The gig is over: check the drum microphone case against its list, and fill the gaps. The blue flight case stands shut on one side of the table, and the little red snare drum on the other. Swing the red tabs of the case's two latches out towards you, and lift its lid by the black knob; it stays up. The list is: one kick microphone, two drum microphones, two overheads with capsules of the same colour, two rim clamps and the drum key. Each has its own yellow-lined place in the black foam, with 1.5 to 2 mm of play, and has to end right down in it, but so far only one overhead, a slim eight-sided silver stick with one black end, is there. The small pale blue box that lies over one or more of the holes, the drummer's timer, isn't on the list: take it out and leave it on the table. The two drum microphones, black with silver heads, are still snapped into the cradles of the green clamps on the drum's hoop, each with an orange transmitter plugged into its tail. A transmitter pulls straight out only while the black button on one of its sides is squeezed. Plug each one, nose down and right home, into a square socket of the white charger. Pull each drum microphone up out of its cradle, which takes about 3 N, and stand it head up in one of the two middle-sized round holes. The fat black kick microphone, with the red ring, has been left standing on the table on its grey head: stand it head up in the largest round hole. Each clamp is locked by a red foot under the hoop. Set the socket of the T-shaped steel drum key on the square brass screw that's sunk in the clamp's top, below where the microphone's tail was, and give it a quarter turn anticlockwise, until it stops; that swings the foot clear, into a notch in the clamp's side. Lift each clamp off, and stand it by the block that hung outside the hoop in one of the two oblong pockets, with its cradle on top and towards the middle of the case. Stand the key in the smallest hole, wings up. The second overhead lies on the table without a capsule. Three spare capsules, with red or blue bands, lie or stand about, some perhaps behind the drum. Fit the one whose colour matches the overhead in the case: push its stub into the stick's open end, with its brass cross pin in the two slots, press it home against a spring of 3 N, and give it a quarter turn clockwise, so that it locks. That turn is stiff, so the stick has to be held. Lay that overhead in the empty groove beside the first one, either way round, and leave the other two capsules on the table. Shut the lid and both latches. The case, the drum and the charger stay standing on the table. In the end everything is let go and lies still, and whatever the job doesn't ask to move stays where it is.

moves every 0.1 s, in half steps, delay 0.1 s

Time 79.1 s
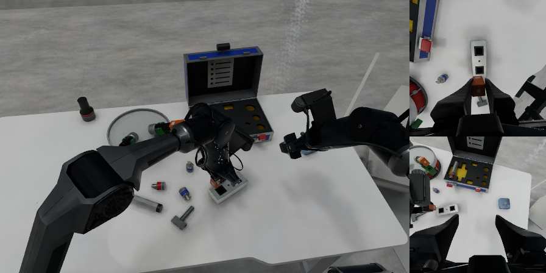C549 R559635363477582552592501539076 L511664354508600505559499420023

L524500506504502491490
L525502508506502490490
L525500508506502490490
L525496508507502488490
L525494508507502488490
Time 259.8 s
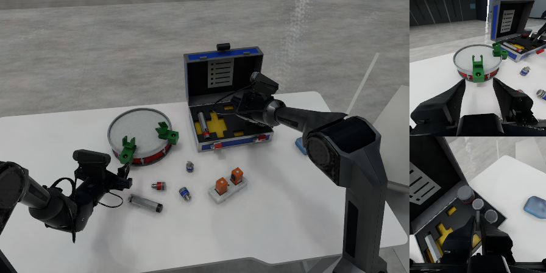C549 R541660412522574564583521448008 L443662367519541589598500479056

R504506493
R505508495
R505508495
R503508495
R503508495
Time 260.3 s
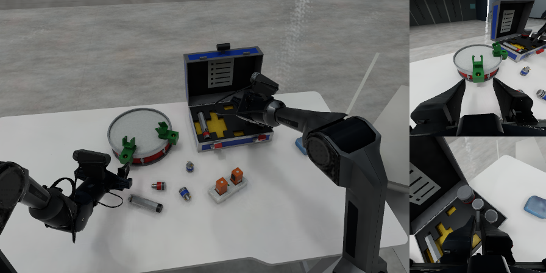C549 R541660412522573564583521448008 L443662367519541589598500479056

R503508495
R503508495
R503506495
R503506495
R503506495
R501504496
R501504498
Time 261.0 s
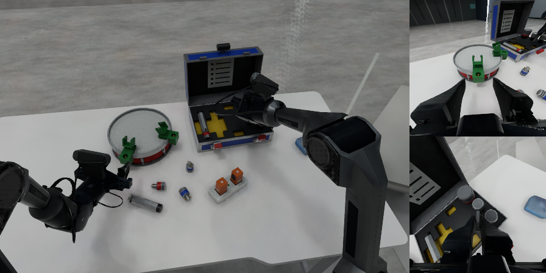C549 R541660412521573565583522448008 L443662367519541589598500479056

R501504498
R501504498
R501504498
R501504498
R501502498
R501502498
R501502498
R501504498
R501502498
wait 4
R498502499499498496492
R494504500499494494492
R492504502497488488492
R493504504496482483492
R491506506495478481492
R489508507495478479492
R489508507493478479492
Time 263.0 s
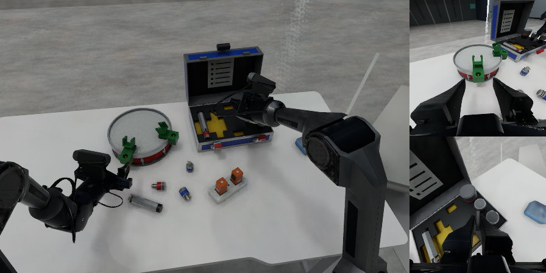C549 R540660413520573565588515455008 L443662367519541589598500479056

R489508507493480481492
R489506505496482483492
R489504505496484485492
R491504504497488488492
R493504504498492492492
